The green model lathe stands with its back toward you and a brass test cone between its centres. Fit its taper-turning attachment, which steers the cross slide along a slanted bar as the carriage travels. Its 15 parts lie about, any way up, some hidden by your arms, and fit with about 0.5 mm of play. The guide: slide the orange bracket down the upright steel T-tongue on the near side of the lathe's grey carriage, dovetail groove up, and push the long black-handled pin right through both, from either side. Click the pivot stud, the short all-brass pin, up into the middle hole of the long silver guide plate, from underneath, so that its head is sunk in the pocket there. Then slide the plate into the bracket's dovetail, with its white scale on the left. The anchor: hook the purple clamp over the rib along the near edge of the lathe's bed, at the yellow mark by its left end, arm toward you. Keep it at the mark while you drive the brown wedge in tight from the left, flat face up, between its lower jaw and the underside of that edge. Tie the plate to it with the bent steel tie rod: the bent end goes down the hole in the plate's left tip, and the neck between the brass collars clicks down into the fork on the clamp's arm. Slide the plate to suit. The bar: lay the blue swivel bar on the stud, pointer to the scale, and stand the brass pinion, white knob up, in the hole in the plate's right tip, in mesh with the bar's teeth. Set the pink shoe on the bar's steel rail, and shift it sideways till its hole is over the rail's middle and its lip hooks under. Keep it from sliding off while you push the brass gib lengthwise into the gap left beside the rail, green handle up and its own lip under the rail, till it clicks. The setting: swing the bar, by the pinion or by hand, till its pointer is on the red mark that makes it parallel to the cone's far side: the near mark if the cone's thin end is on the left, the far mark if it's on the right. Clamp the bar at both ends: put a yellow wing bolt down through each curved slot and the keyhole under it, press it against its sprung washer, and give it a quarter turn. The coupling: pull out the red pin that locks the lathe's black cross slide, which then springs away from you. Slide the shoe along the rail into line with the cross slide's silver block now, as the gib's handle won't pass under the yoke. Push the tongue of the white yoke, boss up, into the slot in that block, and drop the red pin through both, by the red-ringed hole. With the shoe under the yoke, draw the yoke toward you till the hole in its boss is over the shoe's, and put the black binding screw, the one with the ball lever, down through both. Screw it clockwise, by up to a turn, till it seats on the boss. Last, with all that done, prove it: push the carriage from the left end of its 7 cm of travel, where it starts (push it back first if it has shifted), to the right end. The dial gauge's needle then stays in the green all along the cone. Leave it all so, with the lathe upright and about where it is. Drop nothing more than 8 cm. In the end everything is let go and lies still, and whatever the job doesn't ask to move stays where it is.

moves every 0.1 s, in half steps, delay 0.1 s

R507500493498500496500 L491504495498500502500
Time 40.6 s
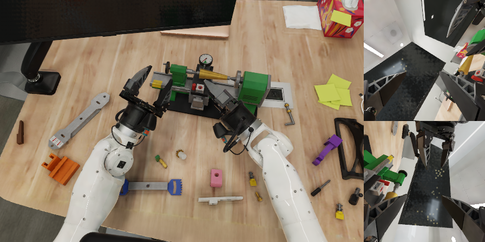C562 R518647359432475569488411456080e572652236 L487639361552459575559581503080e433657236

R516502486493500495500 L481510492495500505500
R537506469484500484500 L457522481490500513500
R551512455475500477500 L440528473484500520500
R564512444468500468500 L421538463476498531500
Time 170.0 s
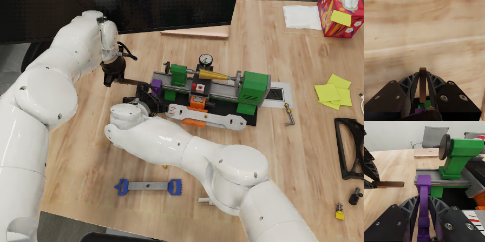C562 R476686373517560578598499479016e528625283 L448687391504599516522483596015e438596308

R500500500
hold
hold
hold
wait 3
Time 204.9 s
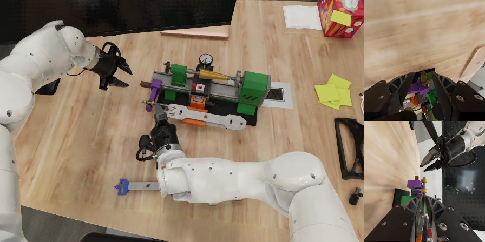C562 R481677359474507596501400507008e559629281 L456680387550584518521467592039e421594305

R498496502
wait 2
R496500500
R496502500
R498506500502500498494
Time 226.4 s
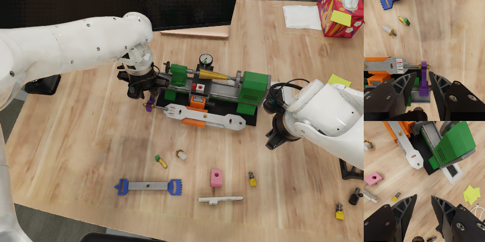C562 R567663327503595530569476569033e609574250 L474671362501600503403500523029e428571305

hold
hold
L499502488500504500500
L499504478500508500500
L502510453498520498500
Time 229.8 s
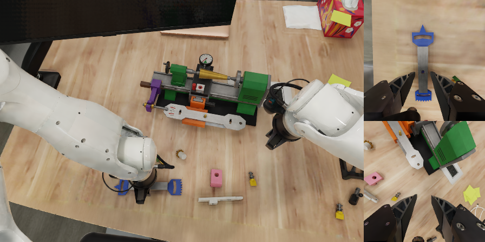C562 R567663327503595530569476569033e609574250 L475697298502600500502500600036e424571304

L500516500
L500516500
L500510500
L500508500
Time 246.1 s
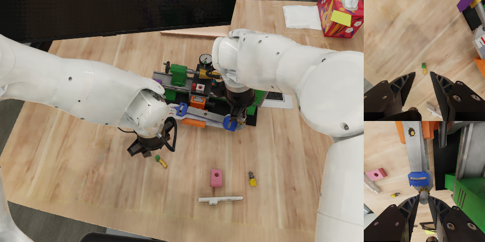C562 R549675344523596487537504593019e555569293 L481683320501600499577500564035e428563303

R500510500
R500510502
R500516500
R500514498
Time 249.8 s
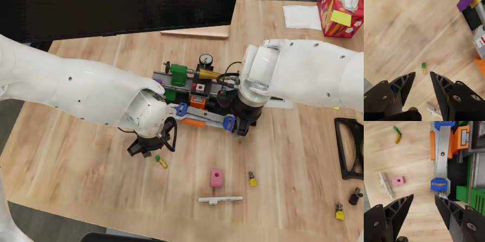C562 R541671331488599493526510596051e576559281 L481683320501600499577500564035e428563303

R489532425509498555510
R487538423507496554507
R487546423504496552500e586576433
R487552425504498550500e571584441
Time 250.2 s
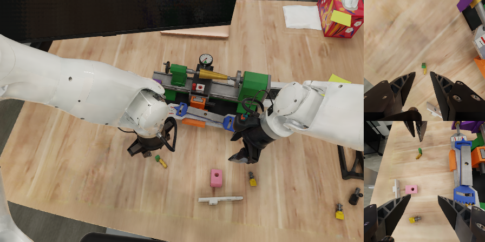C562 R537677317452588497515512598063e596567268 L481683320501600499577500564035e428563303

R490552435503500540500
R493550444499500528500
R496536464500500518500
R501528476499502510500
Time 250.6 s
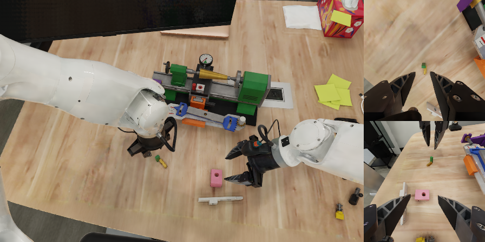C562 R534685306431572498509511599063e604578261 L481683320501600499577500564035e428563303

R501514490
R503508496
hold
hold
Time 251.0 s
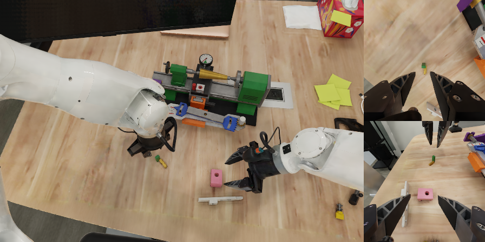C562 R534687303429570498509512599063e605581261 L481683320501600499577500564035e428563303

hold
R498510500
R496518499
R488532497498498500500
R485538496
R487530494
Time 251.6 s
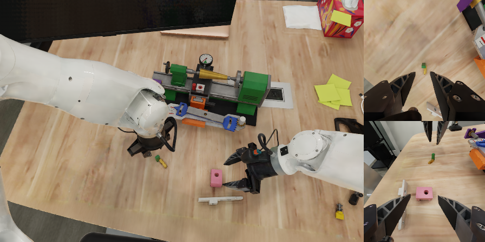C562 R533692304429570499510512599063e604583263 L481683320501600499577500564035e428563303

R489524493
R490520499
R490520497
R492516497
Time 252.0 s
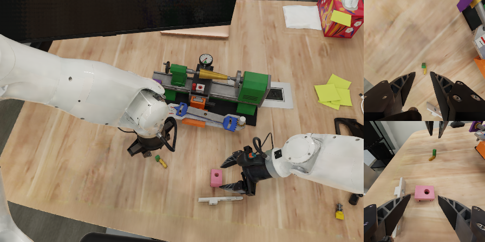C562 R532696303429570498509512599063e602586266 L481683320501600499577500564035e428563303

R492514499
R492512499
R490514499
R492510499
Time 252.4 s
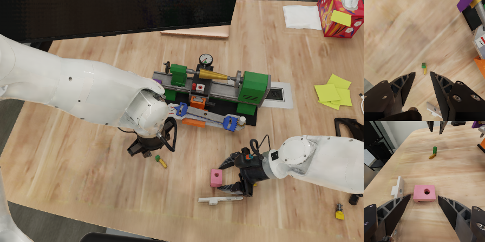C562 R530699303429570498509512599063e601588268 L481683320501600499577500564035e428563303

R494506499
R496506500
R496504500500498500460
R496502500500498500460
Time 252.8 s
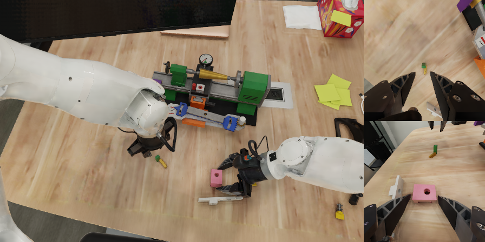C562 R530701303429570498509513599056e600589268 L481683320501600499577500564035e428563303

R496500500500500500460
R498498498500500500460e503506494
R498498498500500500460
R500500498498500502460
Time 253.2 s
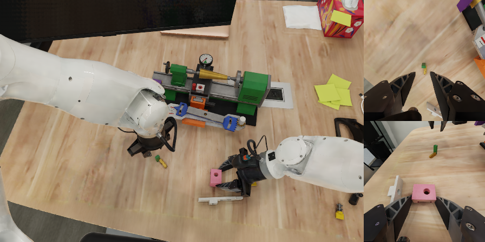C562 R529701303429571498509512599047e600589269 L481683320501600499577500564035e428563303

hold
hold
hold
hold
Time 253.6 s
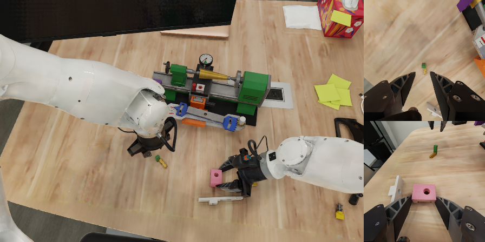C562 R530701303429570497509513599047e600590268 L481683320501600499577500564035e428563303

hold
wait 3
L500506500496502497500
L500512502491502493500
L497520504485498490500
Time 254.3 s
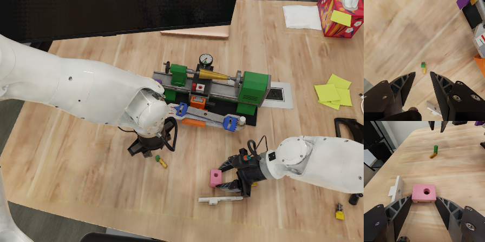C562 R529701303429570497509513599047e600590268 L482683320503600497578500563035e428564303

L494526503480498486500
L492530503480498484495
L492530503480498484495
L494532501487498492500
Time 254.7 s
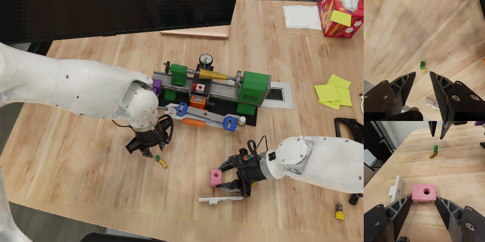C562 R529701303429570497509513599047e600590268 L482688320514598483578500562032e425570304

L498530500494498497500
L501526496
L500516498
L500512498
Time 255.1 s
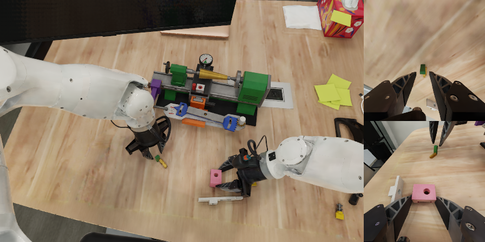C562 R529701303429570497509513599047e600590268 L481693320517596479577500563031e425575305

L500514498
L500516496
L500514498
L500512498
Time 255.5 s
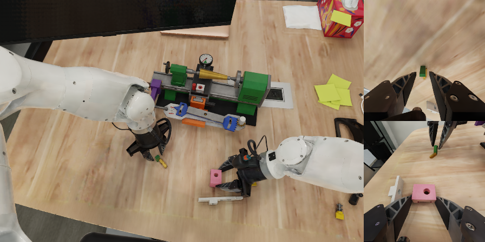C562 R529701303429570497509513599047e600590268 L482696320517596479577500563031e425577305

L500512498
L500508498500500500470
L498502498500500500470
L498500500500500500483
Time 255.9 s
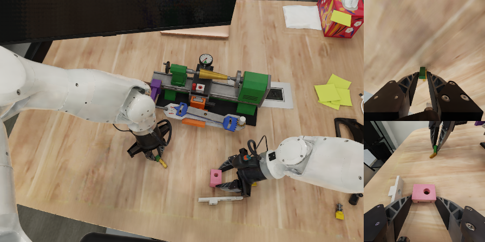C562 R529701303429570497509513599047e600590268 L482697320517596479577500563016e426578306

L498500500500500500487
L498500500500500500487
L498500500500500500487
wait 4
R500488500 L500488500
R500478500 L500478500
R497450510 L507454509500496500490
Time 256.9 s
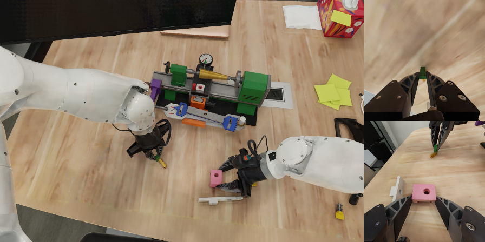C562 R529700303429570497509513599047e601589268 L481696320517596479577500563014e425577305

R498428518502502500490 L512436519500492500490
R492412553508508499490 L532428550502478498490
R488408582510510499490 L545430575502466500490
R482412601510512501490 L553432588502456500490
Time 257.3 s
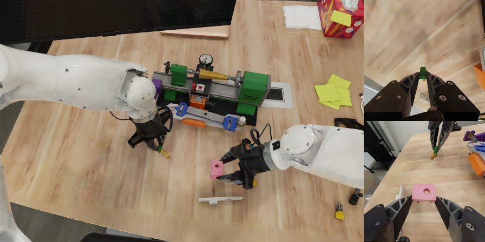C562 R529687309429571500512512599047e603583265 L485684326519596480569501572014e425572304

R481422607512512499490e491486509 L555432588502452500490e517500504
R479434609512512497490e486496518 L551436584502454500490e519502506
R477444608510514499490 L552440580502458498490
R478466601508512499490 L540460562502472500490
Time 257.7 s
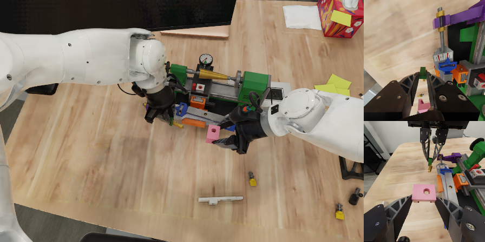C562 R525671331431571512522505597047e601579267 L495671343524596488541501591014e429571305

R476476602508512499490 L530478545502484500490
R481508573506508499490 L517502520498492500490
R485530542 L509514507
R492538513 L504512500
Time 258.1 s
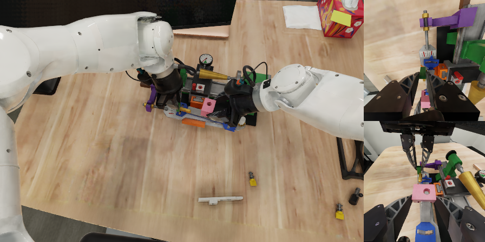C562 R523668348432570521529499596047e595580274 L499668351525597492531500595014e434572306

R492530503e495524507 L504504500
R494516499e500518500
R498508496
hold
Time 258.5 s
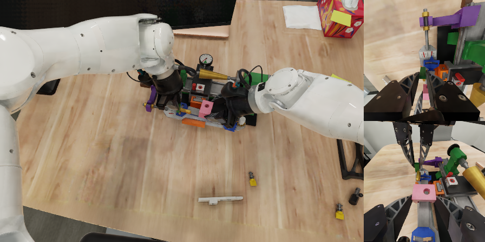C562 R521673350432570521529500596047e593584276 L499669351524597491531501595014e434573307

hold
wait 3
R498506498498502498508
R498512498
R496510497
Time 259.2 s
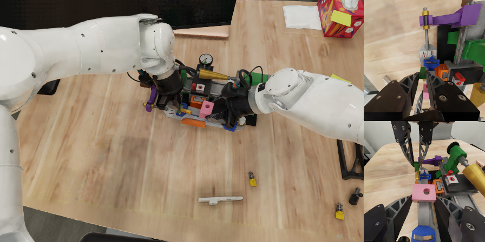C562 R522674349433571521530500595047e593584276 L500669351525597491531501595014e434573307

R496510499
R498512498498500500500
R498514500
R498512500
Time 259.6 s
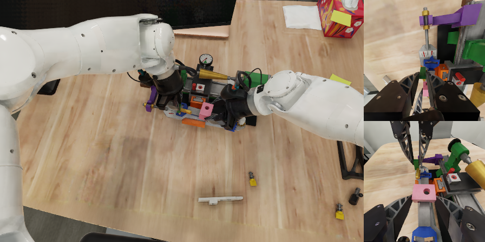C562 R522676349433571521530501595047e592585277 L500669351525597491531501595014e434573307

R498510500
R498508500
R498512500
R496514499
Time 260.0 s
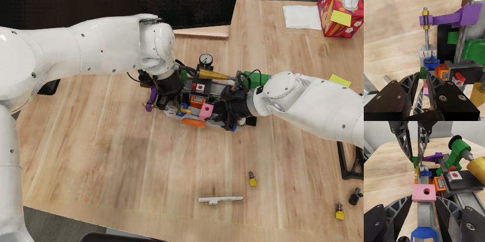C562 R522677349433571520530501595047e592586277 L500669351525597491531501595014e434573307

R498516498
R498516498
R498512500
R496506499
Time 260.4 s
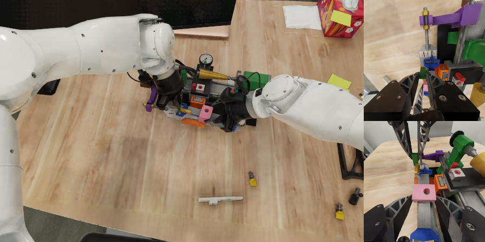C562 R522680349432571520530501595047e591588278 L500669351525597491531501595014e434573307

R498504498
R498504498
R498504498
R498504498
R500500500
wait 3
R498498496500500500490
R495498495
R495498493
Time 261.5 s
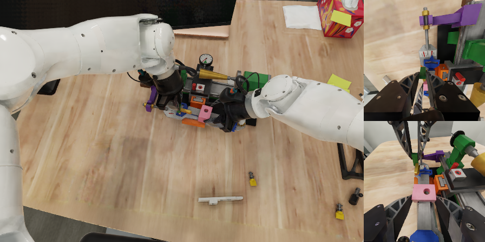C562 R521680349432571520530501595047e591588278 L500669351525597491531501595014e434573307

R499498494
R502498498
hold
hold
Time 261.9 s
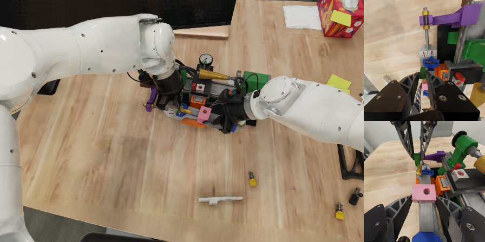C562 R521680348432571520530501595047e591587278 L500669351525596491531501595014e435573307

R502498502
R502498502
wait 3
L504504498
L508508497
L508510497
L508510497500500498490
L510510497
L508510497
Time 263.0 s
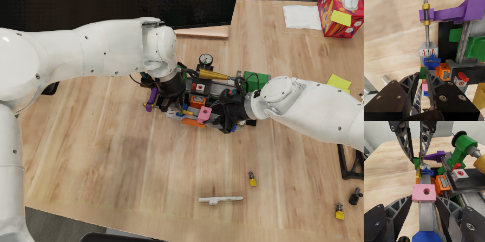C562 R521680348432571520530501595047e591587278 L501671350525596491531501595014e435574307

L508510497
L506512499
L506510499
L504510500
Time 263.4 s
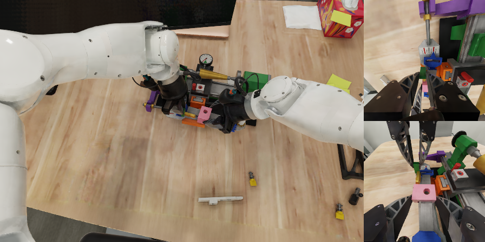C562 R521680348433571520530501595047e591587278 L503673350526596491532501595014e436575308

L504512500
L502512500
L502510502
L503510506
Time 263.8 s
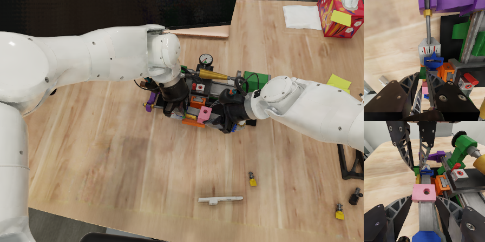C562 R521680348433571520530501595047e591587278 L504675349526596491531501595014e437577308

L503506508
L505502507
L502500504
hold
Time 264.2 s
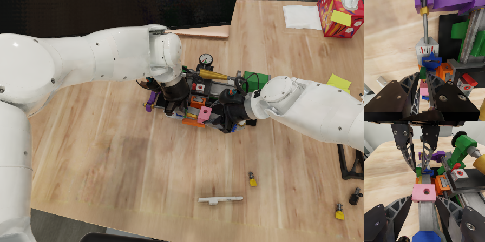C562 R521680348433571520530501595047e591587278 L505676351526596491531501595014e439578308

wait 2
L504500500
L508500497
L512500497500502500490
L512500497
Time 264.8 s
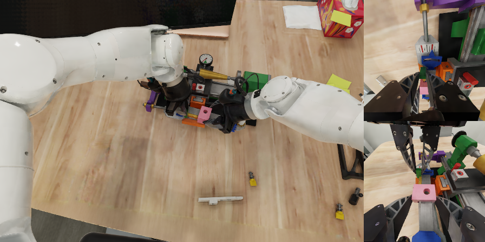C562 R521680348433571520530501595047e591587278 L506676350526596491532501595014e439578308

L514500496
L515500494
L513502494
L511502495
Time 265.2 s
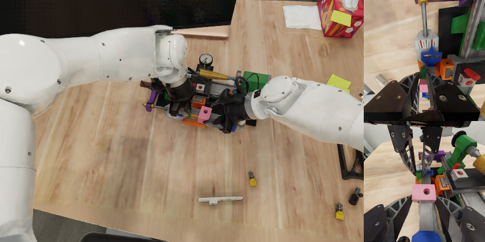C562 R521680348433571520530501595047e591587278 L508676350526596491532501595014e441578308

L513500494
L511500495
L511502495
L515502494
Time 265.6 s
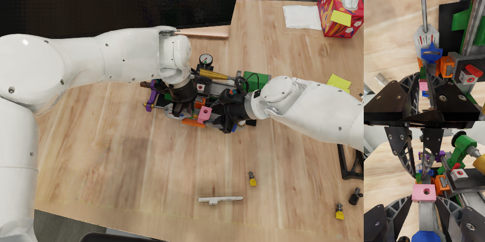C562 R521680348433571520530501595047e591587278 L510676349525596491532501595014e442578308

L513500494
L511500495
L511500495
L513500492
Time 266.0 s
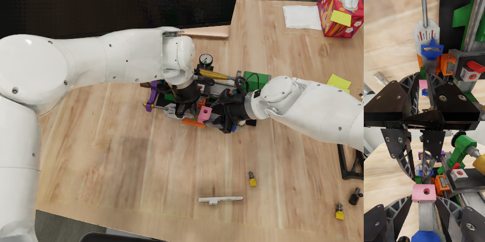C562 R521680349433571520530501595047e591587278 L512676348525596491532501595014e443578308

L513500494
L509500495
L505502495
L502502498
